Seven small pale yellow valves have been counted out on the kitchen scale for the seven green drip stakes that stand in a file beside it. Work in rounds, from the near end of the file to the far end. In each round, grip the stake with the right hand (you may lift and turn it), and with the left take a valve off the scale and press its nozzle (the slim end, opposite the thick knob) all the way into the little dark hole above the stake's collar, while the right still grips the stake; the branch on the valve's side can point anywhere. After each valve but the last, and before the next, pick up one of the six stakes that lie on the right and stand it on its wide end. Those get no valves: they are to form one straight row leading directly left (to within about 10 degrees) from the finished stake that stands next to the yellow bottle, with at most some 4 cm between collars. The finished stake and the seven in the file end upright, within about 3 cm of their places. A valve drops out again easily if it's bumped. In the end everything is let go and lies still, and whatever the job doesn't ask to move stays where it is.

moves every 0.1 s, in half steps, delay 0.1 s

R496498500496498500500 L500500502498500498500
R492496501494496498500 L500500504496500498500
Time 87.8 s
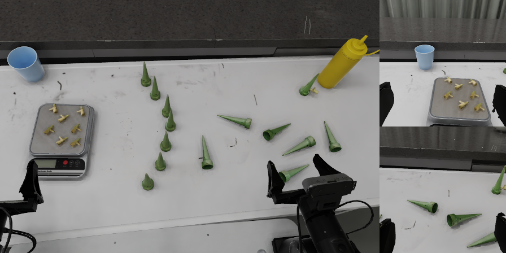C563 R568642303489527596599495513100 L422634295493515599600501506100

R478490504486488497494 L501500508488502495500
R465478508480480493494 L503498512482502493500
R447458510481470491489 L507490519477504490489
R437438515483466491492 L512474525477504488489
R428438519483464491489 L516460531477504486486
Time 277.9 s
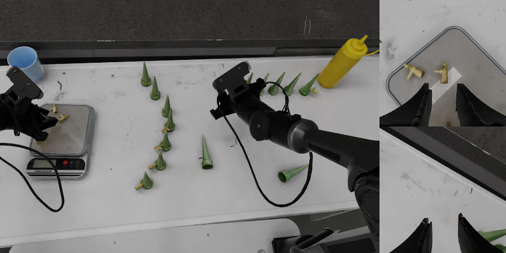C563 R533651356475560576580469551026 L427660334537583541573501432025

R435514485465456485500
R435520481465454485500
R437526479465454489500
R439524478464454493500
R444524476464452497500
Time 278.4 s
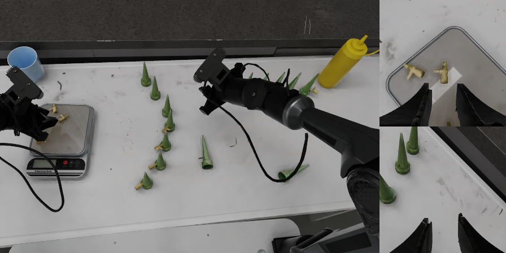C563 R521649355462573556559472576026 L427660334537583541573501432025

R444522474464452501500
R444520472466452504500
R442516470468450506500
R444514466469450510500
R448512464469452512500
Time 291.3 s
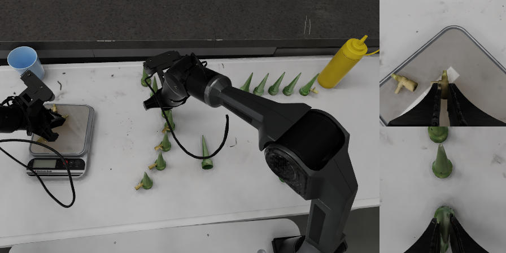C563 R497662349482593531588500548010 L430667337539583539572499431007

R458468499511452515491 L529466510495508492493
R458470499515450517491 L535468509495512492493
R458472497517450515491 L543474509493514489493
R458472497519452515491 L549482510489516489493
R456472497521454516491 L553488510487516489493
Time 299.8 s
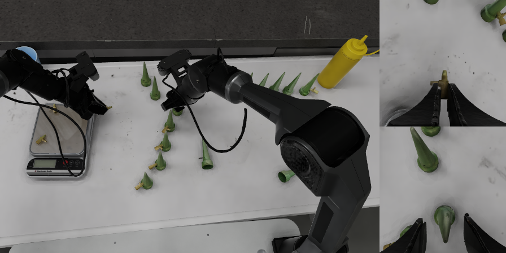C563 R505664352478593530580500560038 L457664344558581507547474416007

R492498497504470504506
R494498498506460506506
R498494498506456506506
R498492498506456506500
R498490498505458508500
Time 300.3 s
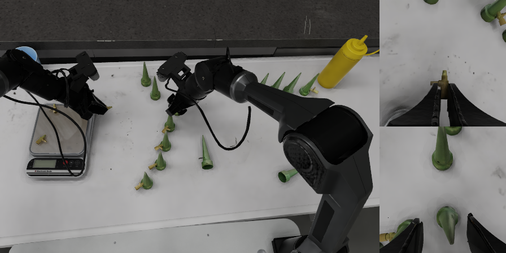C563 R505665351469592526563499577045 L457664344558581507547474416007

R498490496505458510500
R499494492503458510500
R497496490501456510500
R497498488499456510500
R497502486497456510500
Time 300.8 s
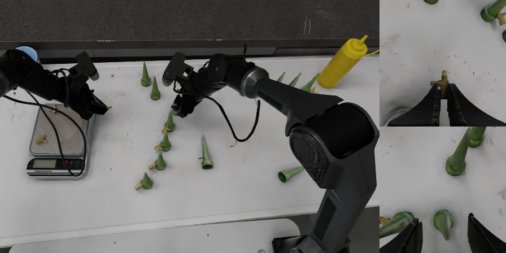C563 R505665352458589520537497593046 L457664344558581507547474416007

R495502488495456512500
R491498489495454512500
R489496487495454514494
R489496483493454514494
R489496483491456515493
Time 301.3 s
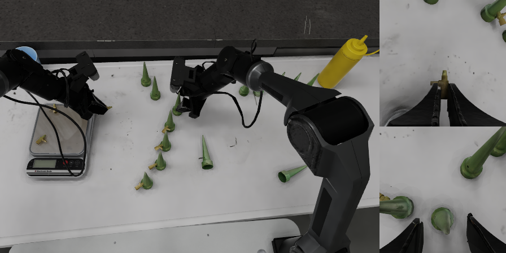C563 R506667352452587508508495600042 L457664344558581507547474416007

R489494483491458515495
R489492489491466515495
R488490493491476515500
R487488491489486513500
R485484487489492511500
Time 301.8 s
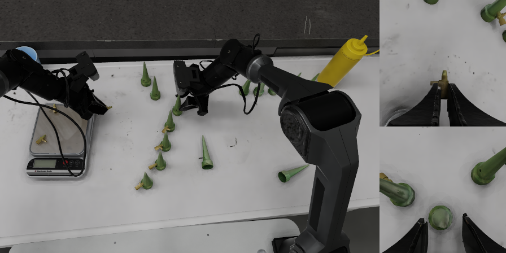C563 R507670353449586496485495599035 L457664344558581507547474416007

R485482483489496511500
R485480481489498511500
R485480481489498511500
R485480481489498511500
R487482483489498509500
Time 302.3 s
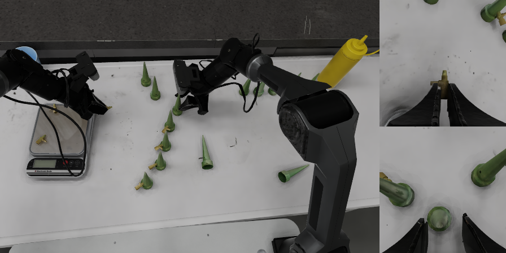C563 R507670353447585494483496599035 L457664344558581507547474416007

R493486489494498506500
R496490494
R498496498
hold
hold
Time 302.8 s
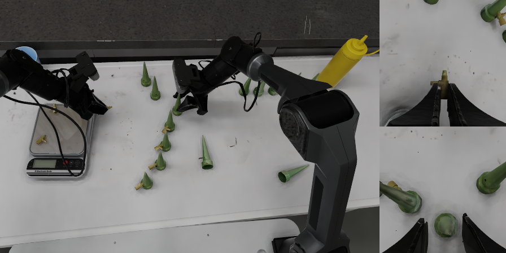C563 R505668351445583491483499598035 L457664344558581507547474416007

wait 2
R500500500500500500466
R500498500500500500466
R500500500500500500480
R500500500500500500488
R500500500500500500488
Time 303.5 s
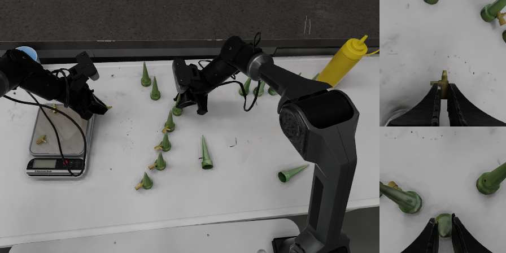C563 R505668351445583491482499598014 L457664344558581507547474416007

R500500500500500500488
R500496500
R500492500
R498472500502502502490 L502500498498496498493
R496454500504504502490 L506498498498494498493
R488430501510508505490 L508498497496490496493
R482416503515512509490 L510500495494488494493
R478422502515512509490 L511502493494488494493
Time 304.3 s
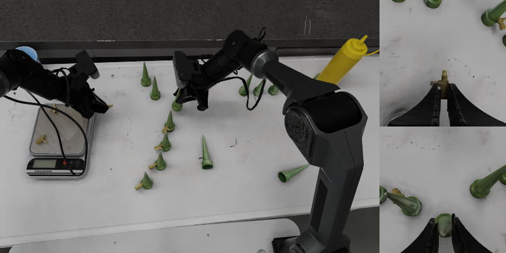C563 R505660352443582495485496599014 L458664344559580509549473417007

R470428502517516511490 L513502493493486491493
R462432505515522513490 L515502493493484491493
R464444505513522513490 L513502493493486491493
R451456512511530517490 L515502491493484491493
R441466516509536521490 L519500491491482489493
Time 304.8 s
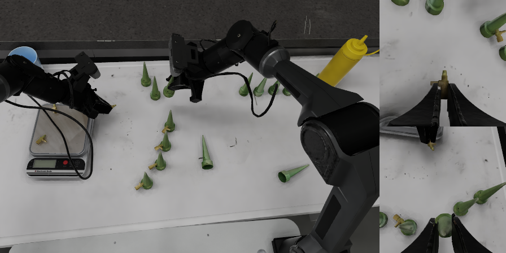C563 R498645351437577508494485599014 L461663344562577512555468422007

R432494519501542520490 L521500491491478489493
R428514521497542520490 L523500492491478487493
R440546520491536513490 L521500491491480489493
R455570519487530507490 L519500493491482489493
R470580520488526501490 L517502493491486491493
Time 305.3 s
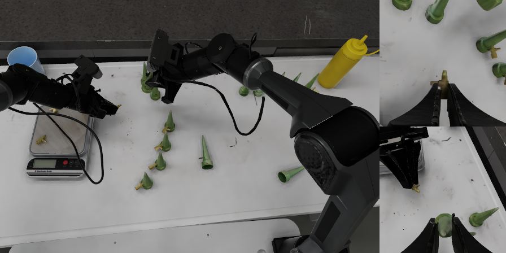C563 R485644352431570521517488598014 L464663343565574518562462432007

R479574517490522497490 L518502495492488493493
R483562515492518497490 L520502497494490494493
R487546513496514498490 L518502497494492494493
R493528514500510498490 L518502501496496496493
R497514514504508498490 L520504503496498496493
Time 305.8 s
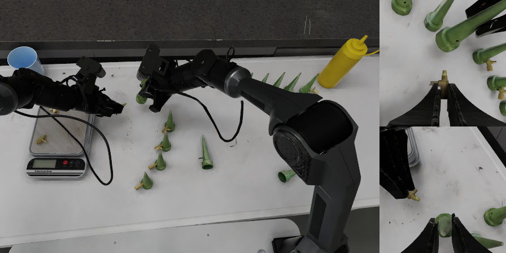C563 R481657353434572521527497596014 L468662344567571522566457438007

R499506512504506498490 L518504503
R499504512504506498490 L516504507
R499504510504504498490 L515506511498502498493
R499504510504504498490 L515508511
R499504510504504498490 L511508509
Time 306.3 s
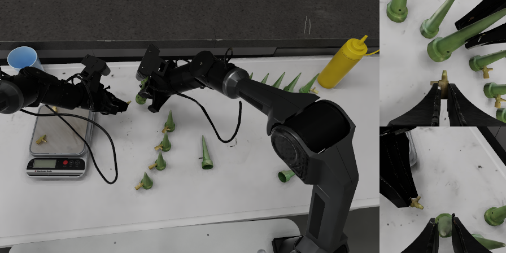C563 R481658354434572522529497596014 L471662346567570522565457438007

R501504508 L510508507500502498493
R502502504 L509508509
L508508507
L506506504
L504506500
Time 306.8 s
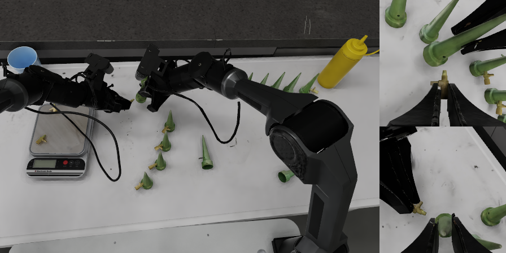C563 R481658355435572524530496595014 L473662347568570522565456438007

L504506500
L502506500
L502506500
L502504500
hold
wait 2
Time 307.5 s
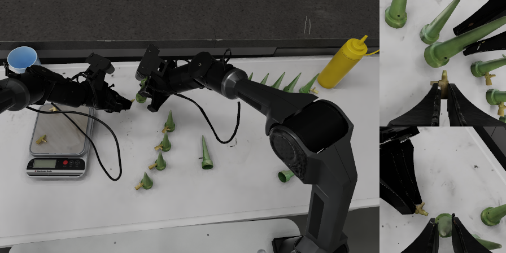C563 R481658355435572524530495595014 L473663348568570522565456438007

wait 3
L504500502500508500493
L508498507500512500493
L507498511500516500493
L507500511498516502493
L505500508498514502493
L502500504496508502493
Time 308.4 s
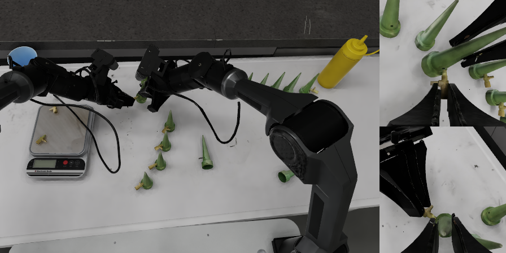C563 R481658355435572524530496595014 L475662350570569516559456432007

hold
hold
hold
hold
hold
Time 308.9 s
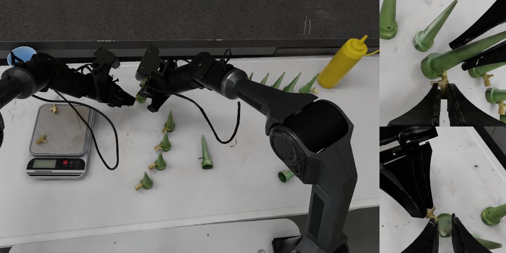C563 R481658355435572524530496595014 L475663350570570513557456431007

L500498500
L504498500
L506498502
L506498502
L506502504
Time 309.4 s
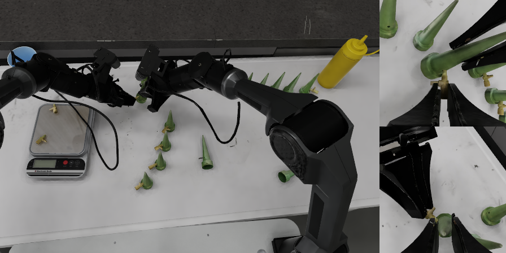C563 R481658355435572524530495595014 L475663350570570513557455431007

L504506504
L502504506
L499502510
L499500508
L500500506
